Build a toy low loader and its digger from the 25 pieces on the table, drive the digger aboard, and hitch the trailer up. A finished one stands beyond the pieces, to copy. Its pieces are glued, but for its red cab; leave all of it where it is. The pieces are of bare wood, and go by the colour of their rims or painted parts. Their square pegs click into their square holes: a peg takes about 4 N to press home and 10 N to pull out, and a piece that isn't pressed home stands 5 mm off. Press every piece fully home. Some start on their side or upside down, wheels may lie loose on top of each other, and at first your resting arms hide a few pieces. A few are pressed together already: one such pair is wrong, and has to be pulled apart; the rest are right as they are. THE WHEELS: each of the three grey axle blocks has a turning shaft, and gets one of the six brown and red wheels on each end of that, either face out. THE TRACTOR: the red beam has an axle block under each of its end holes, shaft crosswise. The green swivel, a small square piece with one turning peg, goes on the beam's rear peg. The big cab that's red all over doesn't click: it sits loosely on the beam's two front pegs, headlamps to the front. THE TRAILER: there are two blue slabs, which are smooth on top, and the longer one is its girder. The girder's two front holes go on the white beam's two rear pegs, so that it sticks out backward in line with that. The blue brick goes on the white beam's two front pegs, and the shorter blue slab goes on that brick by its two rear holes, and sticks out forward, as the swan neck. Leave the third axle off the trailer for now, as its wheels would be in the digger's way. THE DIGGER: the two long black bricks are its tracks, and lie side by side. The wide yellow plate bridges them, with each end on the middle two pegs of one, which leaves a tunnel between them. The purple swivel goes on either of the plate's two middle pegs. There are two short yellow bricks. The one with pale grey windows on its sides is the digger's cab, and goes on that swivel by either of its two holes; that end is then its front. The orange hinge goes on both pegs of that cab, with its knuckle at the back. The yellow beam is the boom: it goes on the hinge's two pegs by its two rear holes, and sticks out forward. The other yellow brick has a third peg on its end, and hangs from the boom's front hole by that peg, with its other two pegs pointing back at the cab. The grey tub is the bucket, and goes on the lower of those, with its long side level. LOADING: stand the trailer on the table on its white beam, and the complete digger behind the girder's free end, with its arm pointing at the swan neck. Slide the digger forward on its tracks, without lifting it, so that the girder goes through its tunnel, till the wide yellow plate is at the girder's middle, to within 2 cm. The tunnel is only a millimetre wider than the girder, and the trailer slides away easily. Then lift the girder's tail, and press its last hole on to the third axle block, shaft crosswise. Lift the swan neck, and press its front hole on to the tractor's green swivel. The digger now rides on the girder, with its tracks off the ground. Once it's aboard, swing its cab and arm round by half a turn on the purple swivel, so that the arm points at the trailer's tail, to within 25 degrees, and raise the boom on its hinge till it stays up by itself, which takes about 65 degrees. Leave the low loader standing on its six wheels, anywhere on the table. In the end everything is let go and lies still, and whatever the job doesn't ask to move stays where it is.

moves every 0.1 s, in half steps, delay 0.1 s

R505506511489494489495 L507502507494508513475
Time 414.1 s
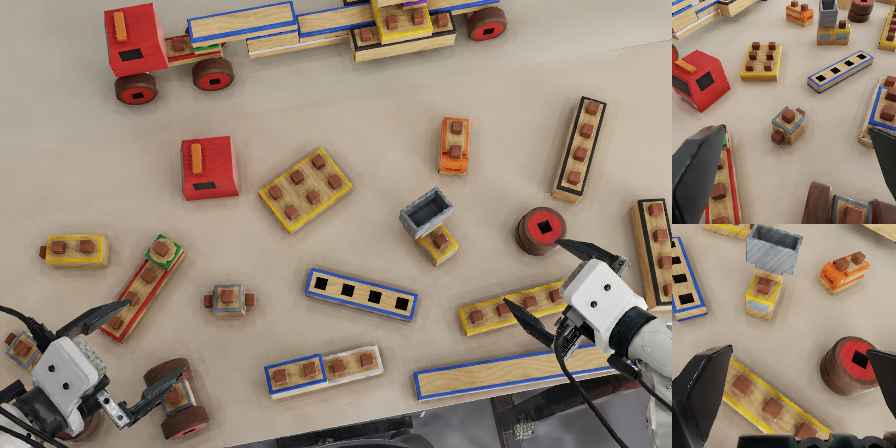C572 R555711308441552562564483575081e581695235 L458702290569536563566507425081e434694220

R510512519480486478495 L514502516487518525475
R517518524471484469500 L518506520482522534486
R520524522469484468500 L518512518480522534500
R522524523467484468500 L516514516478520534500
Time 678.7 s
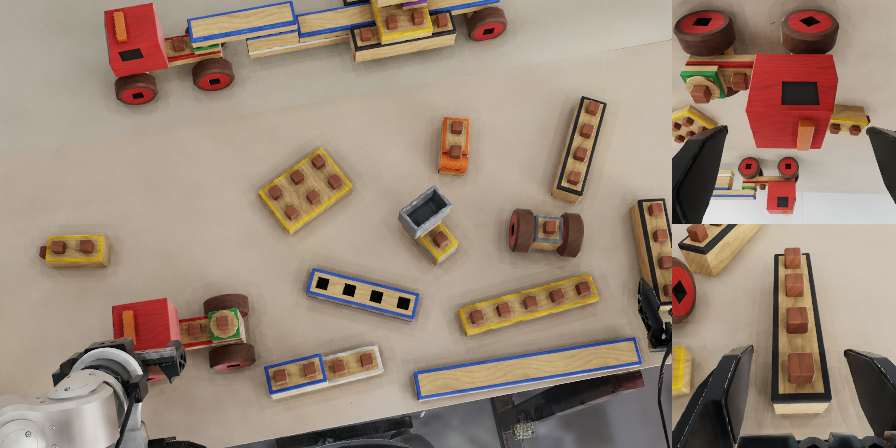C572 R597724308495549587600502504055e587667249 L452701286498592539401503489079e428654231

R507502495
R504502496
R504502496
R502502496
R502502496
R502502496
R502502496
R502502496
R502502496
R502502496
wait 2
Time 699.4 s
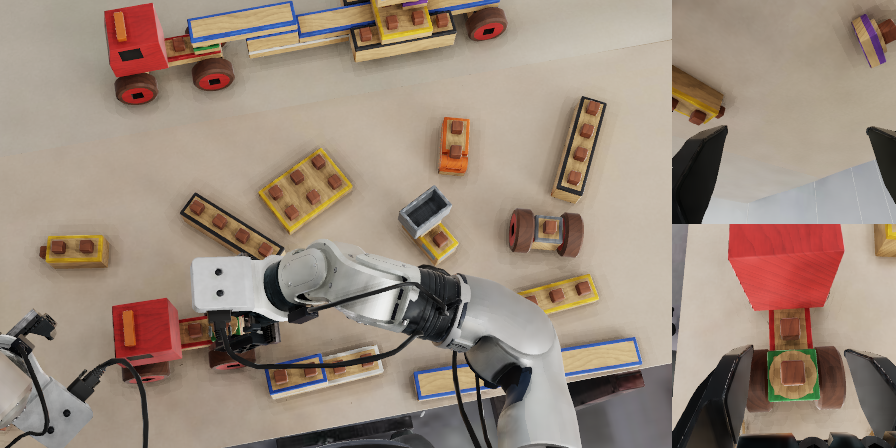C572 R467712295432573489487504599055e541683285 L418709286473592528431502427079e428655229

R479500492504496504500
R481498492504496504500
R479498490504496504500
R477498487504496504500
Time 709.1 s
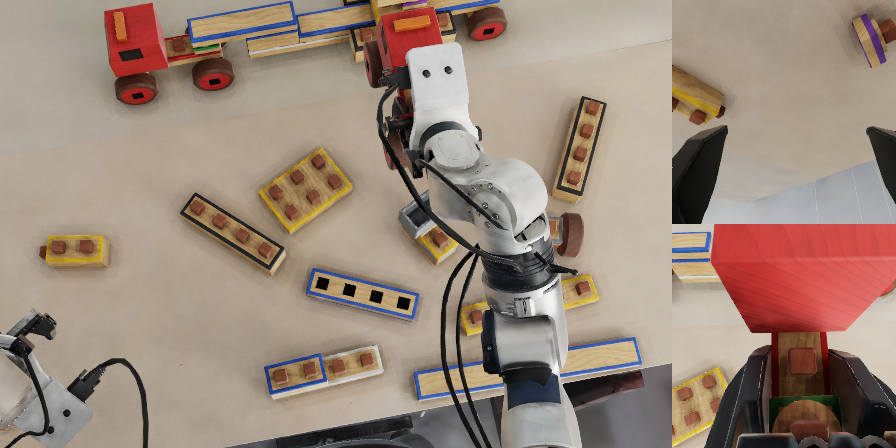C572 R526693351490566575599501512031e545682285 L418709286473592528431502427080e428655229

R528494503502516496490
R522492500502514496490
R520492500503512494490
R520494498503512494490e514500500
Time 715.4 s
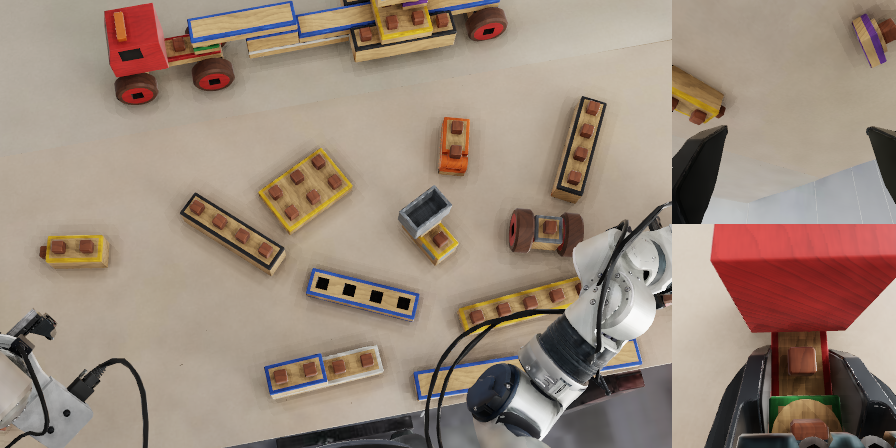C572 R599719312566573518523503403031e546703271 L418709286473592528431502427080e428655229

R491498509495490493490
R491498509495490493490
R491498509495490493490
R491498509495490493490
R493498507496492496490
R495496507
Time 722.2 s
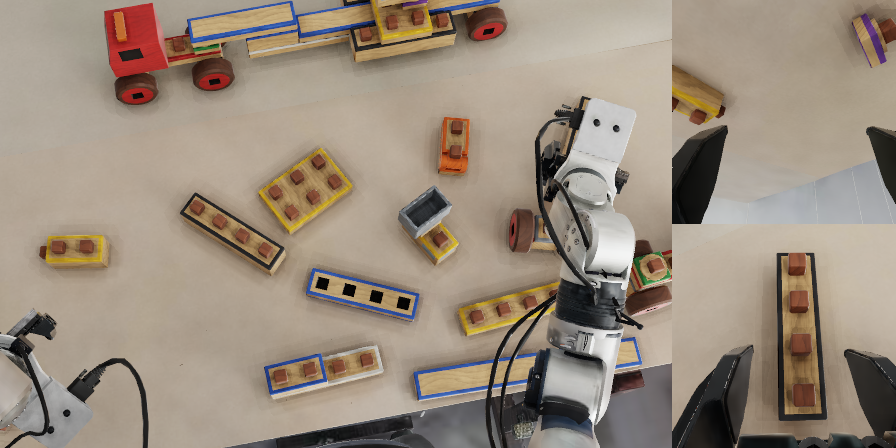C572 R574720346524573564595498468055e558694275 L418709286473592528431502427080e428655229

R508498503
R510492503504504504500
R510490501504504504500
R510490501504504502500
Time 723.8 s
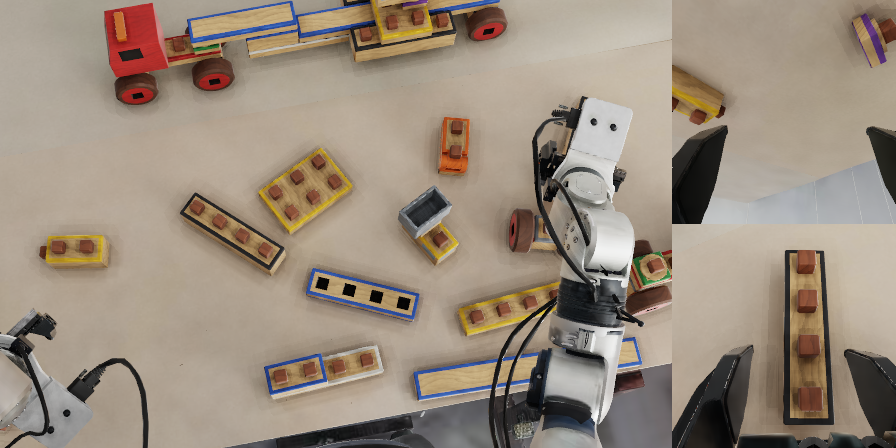C572 R573721347522573565595499469055e558694275 L418709286473592528431502427080e428655229

R522506504504506500500
R517504506504504502500
R519504506506506503500
R521508506504506500500
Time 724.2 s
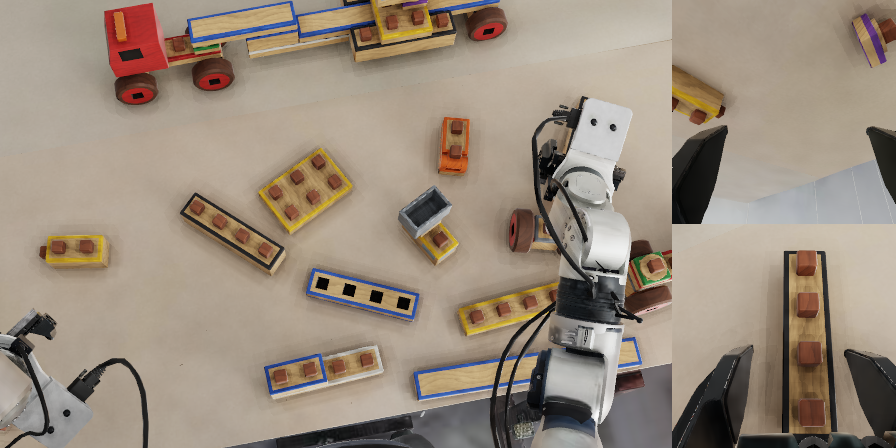C572 R575723348522573565595499469055e558694275 L418709286473592528431502427080e428655229

R521504508506506501500
R516504504504504500500
R516494504506506501500
R514490504506506503500
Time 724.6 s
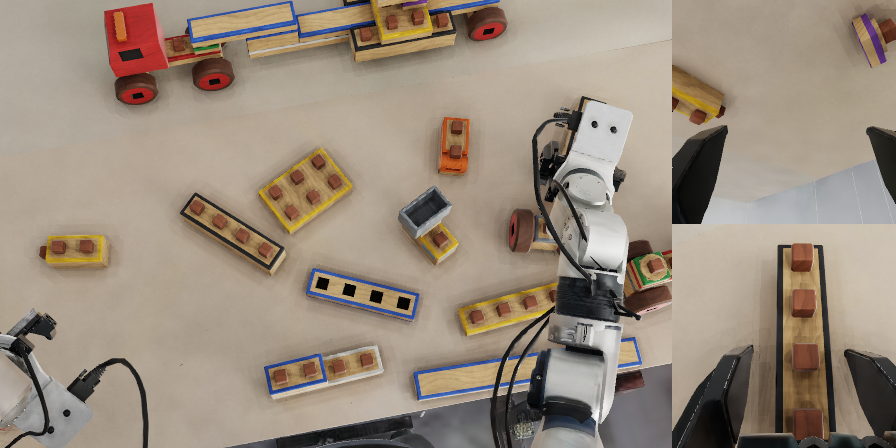C572 R575725349523571566595499468055e558694275 L418709286473592528431502427080e428655229

R514494502504504502500
R512494501
R512494499504504502500
R514492500502506502500
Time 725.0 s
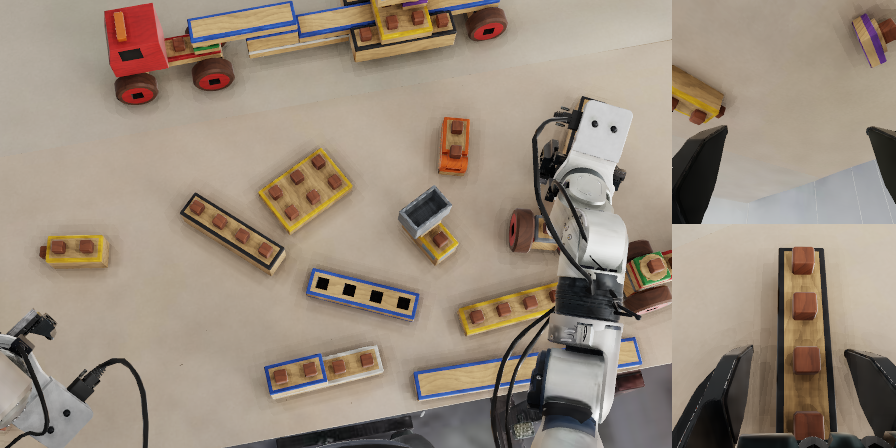C572 R575725349523571566595499469055e558694275 L418709286473592528431502427080e428655229

R514492500504506502500
R514492500502506502500
R514492500504506502500
R512494499504504502500
R514492500504504502500
R512492499504504502500
R516494502502506502500
R520494502502506500500
R520500504
R517500506504504500500
R515502508504504502500
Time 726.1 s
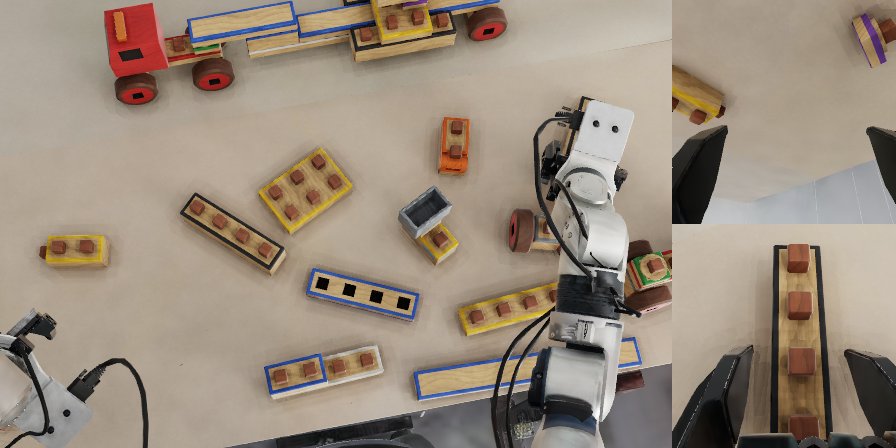C572 R576726349523572565595498468055e558693276 L418709286473592528431502427080e428655229

R515502508504504502500
R515500508504506502500
R515498506506506501500
R513496506506504501460
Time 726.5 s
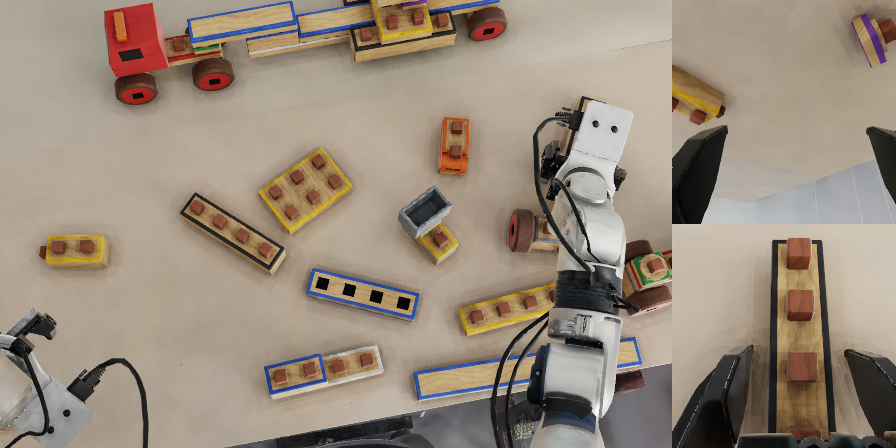C572 R577728350524572565595498468055e558692276 L418709286473592528431502427080e428655229

R511492505506504503460
R510498499502504502460
R512496499502504502470
R512496499502504502470
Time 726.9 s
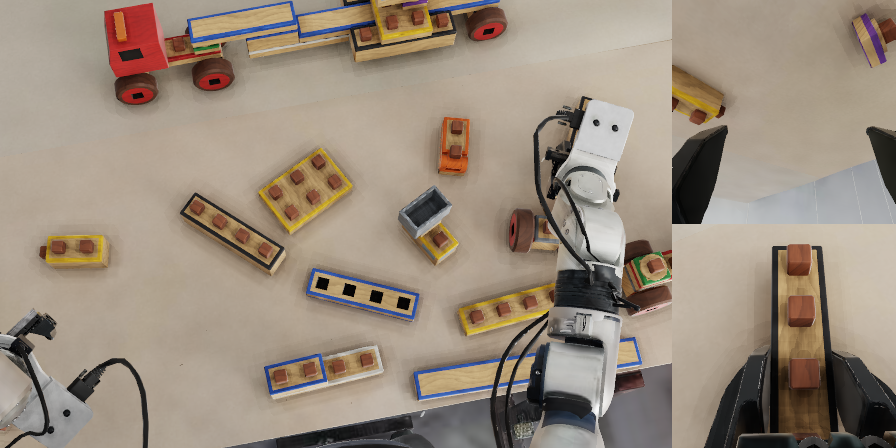C572 R577728351523571566595499468031e558692276 L418709286473592528431502427080e428655229

R512496499502504502470
R512488499
R510480499
R510454499
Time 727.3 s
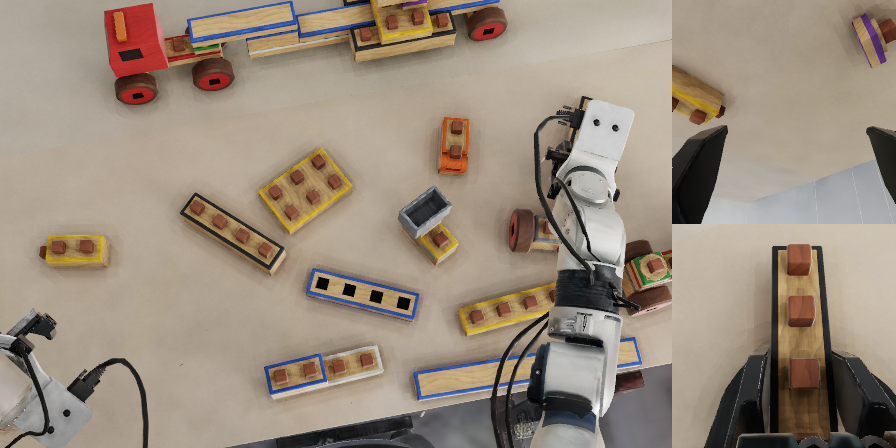C572 R577727351523572566595498469031e558692277 L418709286473592528431502427080e428655229

R510428501504506502490
R512438503506506503490
R510464503506504505490
R510484501504504504490
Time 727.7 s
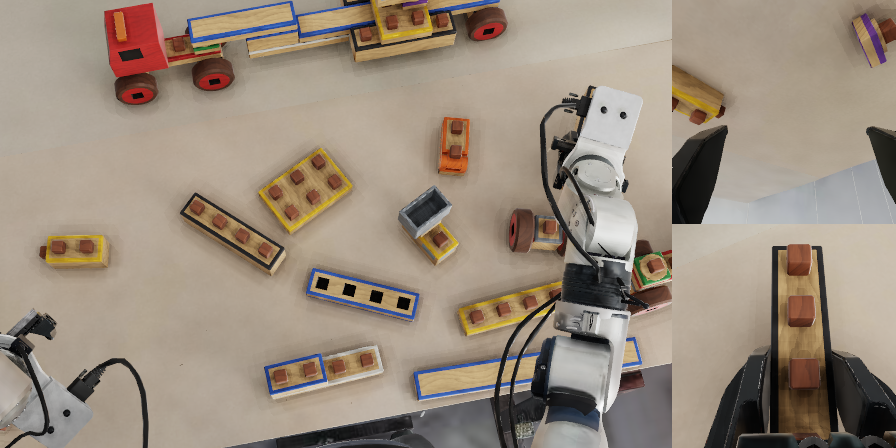C572 R577720350524572565595497468031e559690277 L418709286473592528431502427080e428655229

R510484503506504505490
R510484503506504505490
R509484505506504505490
R509484505506504503490
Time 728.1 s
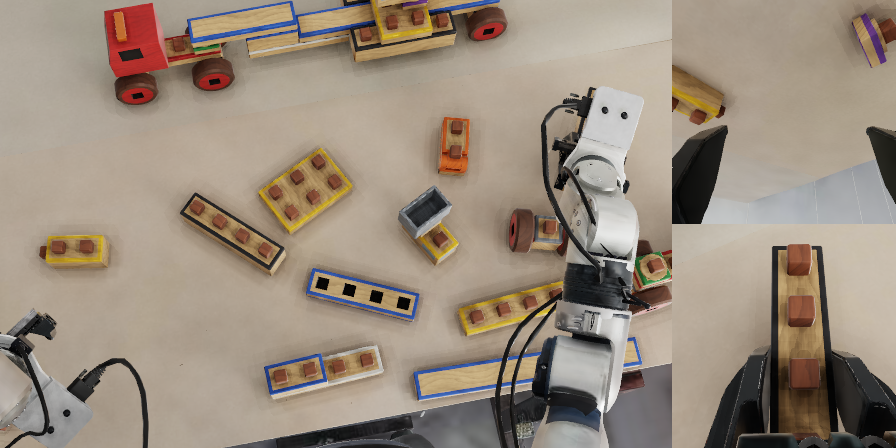C572 R577720350524572565595497468031e559690277 L418709286473592528431502427080e428655229

R510486503506504503490
R510486503506504503490
R510486503506504503490
R510490503506504503490
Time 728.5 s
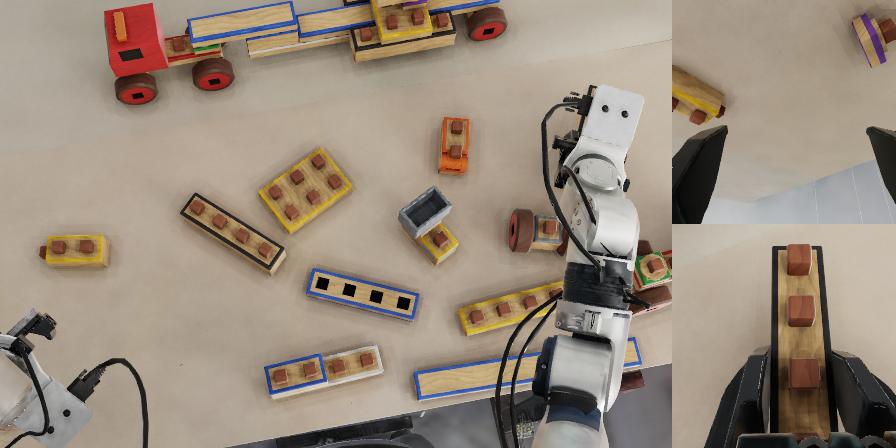C572 R577720351524572565595497468031e560689277 L418709286473592528431502427080e428655229

R510490503506504505490
R510490503506504505490
R510490501504504502490
R510490501504504502490
R512490501504504502490
R510490501504504502490
R512490501504506502490
R512490501506506505490e529486493
R510490501506504505490e550468488
R502492502505502507490e560450487
R490504501501502508490e545440493
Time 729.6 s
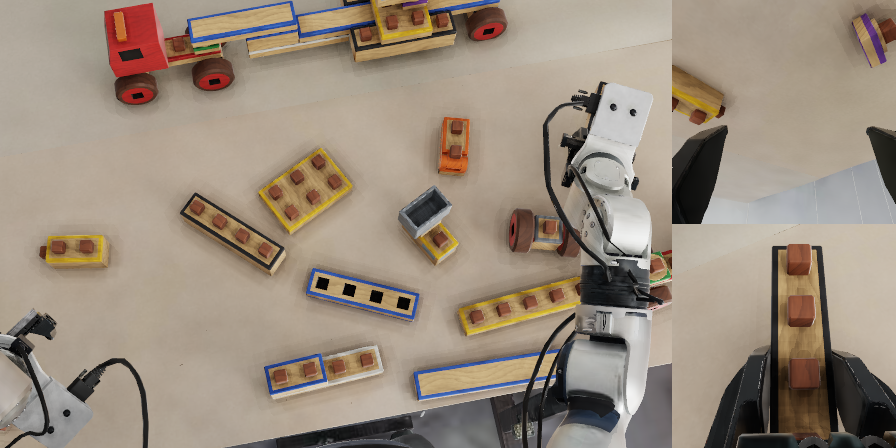C572 R579718351526570567595495468031e565685276 L418709286473592528431502427080e428655229

R494506501501504510490e528434501
R498506500501506510490
R506508497501508508490
R510498501503508506490
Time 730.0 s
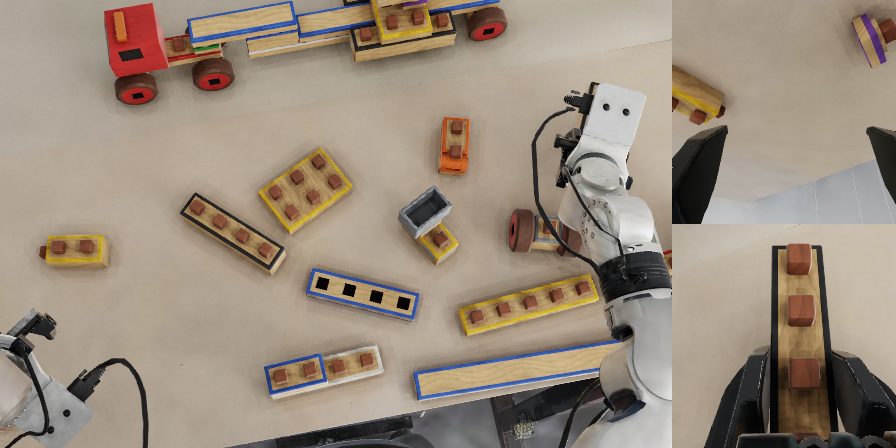C572 R577720350524572565595496470031e570677276 L418709286473592528431502427080e428655229

R511484507507508505490
R513482506507508505490
R511480507507508507490
R509480507507506507490
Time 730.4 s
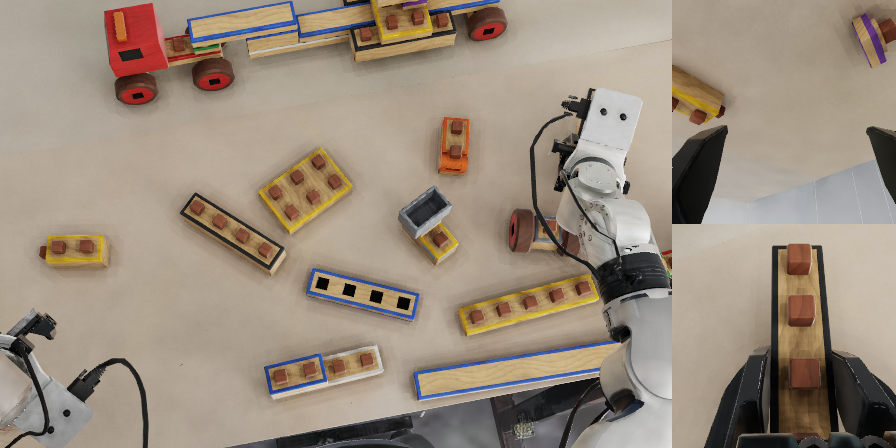C572 R577721350524572565595496469031e570677276 L418709286473592528431502427080e428655229

R511482507507506507490
R511482507507506505490
R513480508507508505490
R513482508507508505490
R511482507507508507490
R511482507507508507490
R483472506505500507490
R455460505505492507490
R431452506503484508490
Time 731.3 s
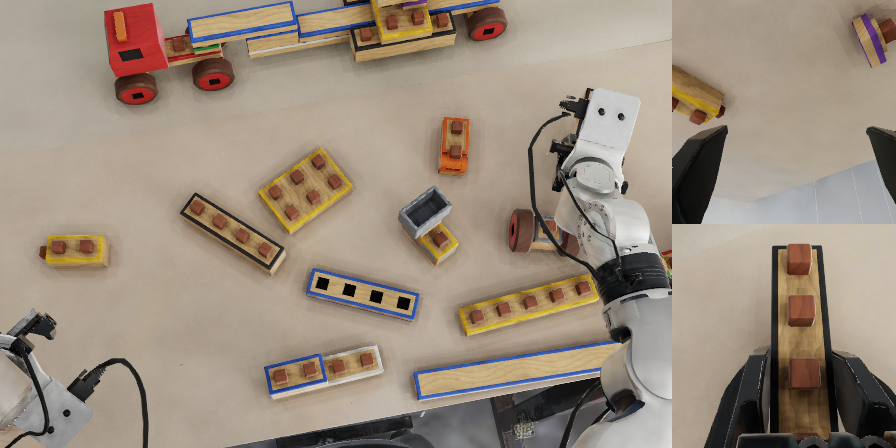C572 R574720349522573565596495472031e570677276 L418709286473592528431502427080e428655229

R453456509505490509490
R455454509505492509490
R445452508505490509490
R430444510505484509490e487502511
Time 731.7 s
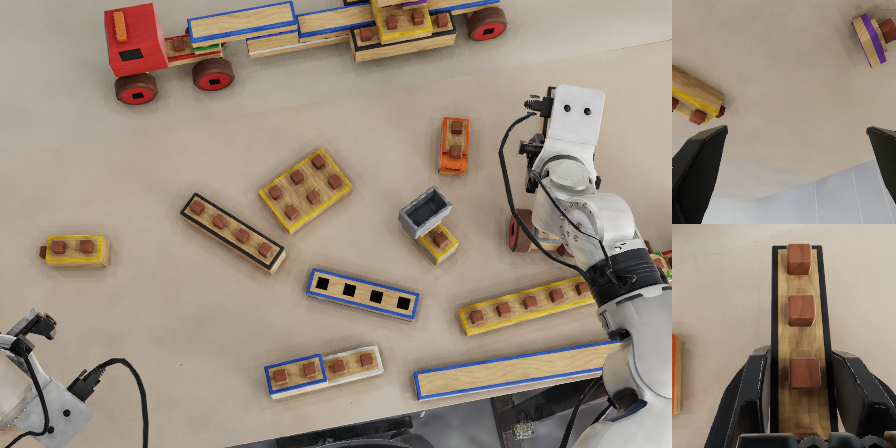C572 R563716349515574565598496482031e569676277 L418709286473592528431502427080e428655229

R451456510505490509490e487508507
R453454509505490509490
R453450507505492507490
R429448506503484508490
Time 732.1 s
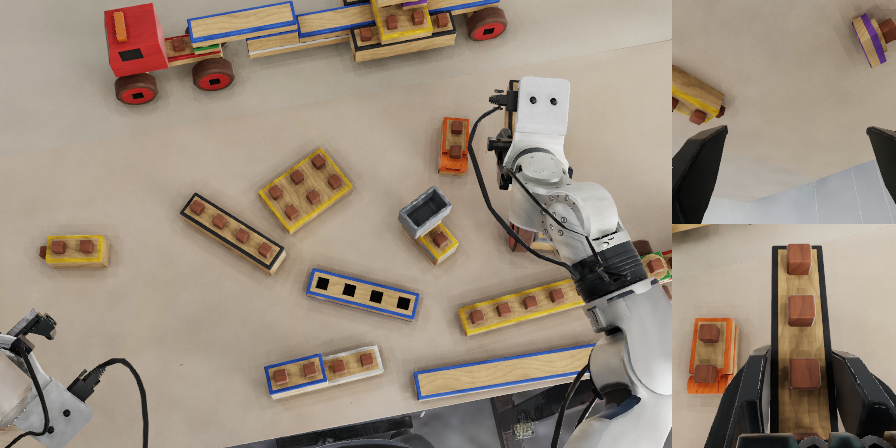C572 R553712349508575565600496492031e567676278 L418709286473592528431502427080e428655229

R449456508505490511490
R449460504503490510490
R439460501503488510490e476504513
R420452499503482510490e468504516
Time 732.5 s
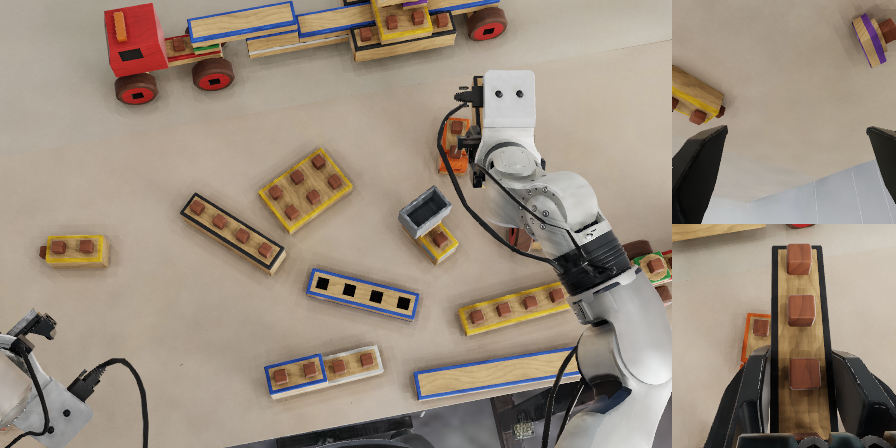C572 R542709348500577564600498503031e564675280 L418709286473592528431502427080e428655229

R451456505505490509490
R460460501505490507490
R444462496505486509490
R421460491505480511490
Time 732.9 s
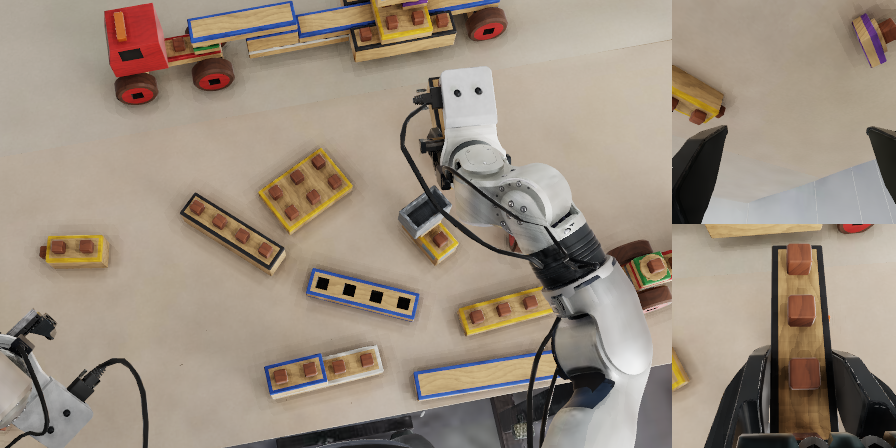C572 R531706347493577563599498514031e559676283 L418709286473592528431502427080e428655229

R444466496503488510490
R447472492503488510490e475510507
R439474485503484510490e471516507
R424472481503480510490
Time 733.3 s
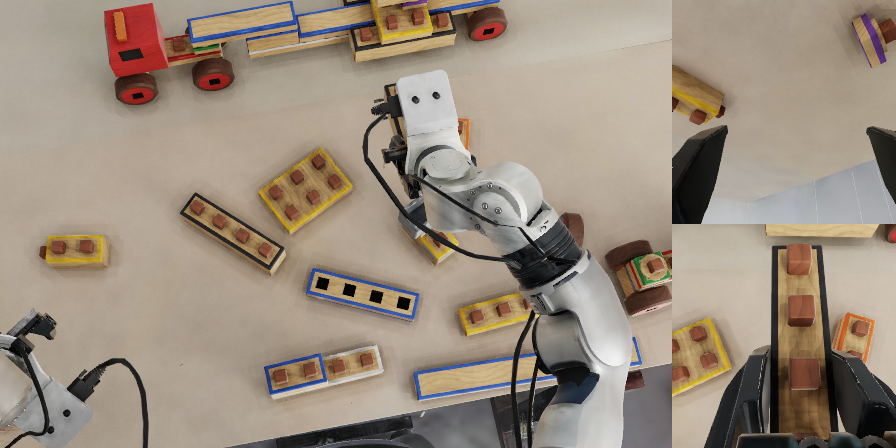C572 R519704343483578561596500527031e555676284 L418709286473592528431502427080e428655229

R461472492505490509490
R455476489503490508490
R440474483503486510490
R426478476503480510490
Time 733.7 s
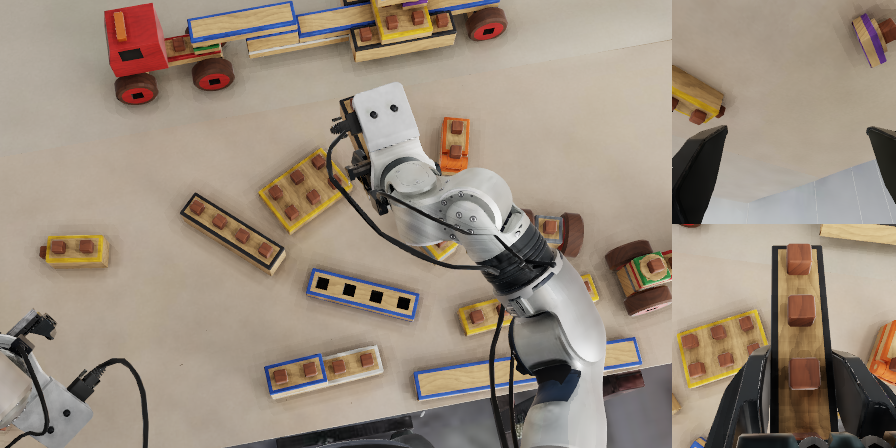C572 R509704340478577559593499536031e550678285 L418709286473592528431502427080e428655229

R449478486503486510490
R449480484503486510490e472512501
R440484477503484508490e466514500
R429484472503480510490
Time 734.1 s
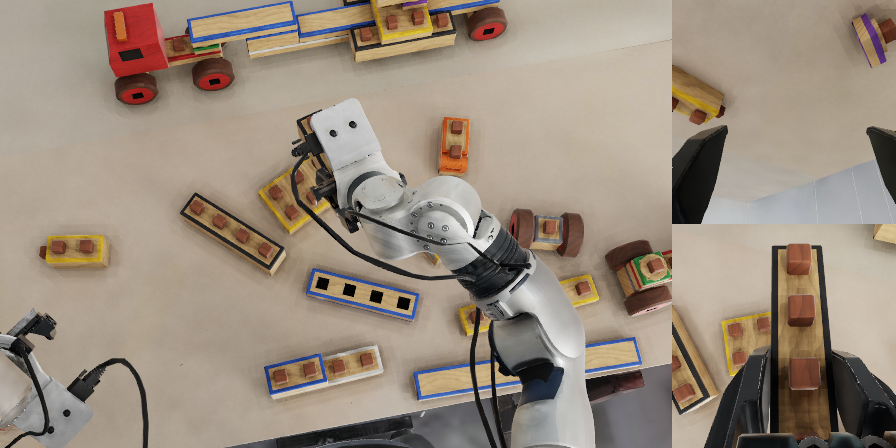C572 R497704334468577555587501549031e546679285 L418709286473592528431502427080e428655229

R463484488503490508490
R460492481501488508490
R447496472503484508490
R434502462503480508490
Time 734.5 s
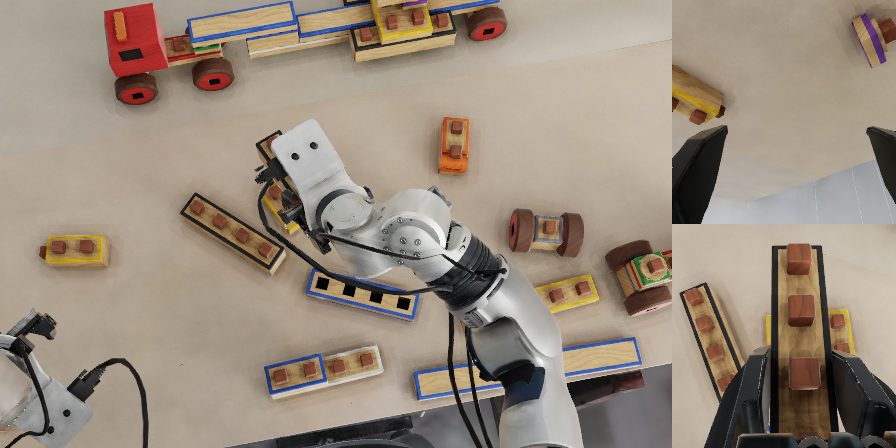C572 R489705329463577552581500558031e542681285 L418709286473592528431502427080e428655229

R456496479503488508490
R460500477501490510490
R455508469501486510490
R442514457501480510490
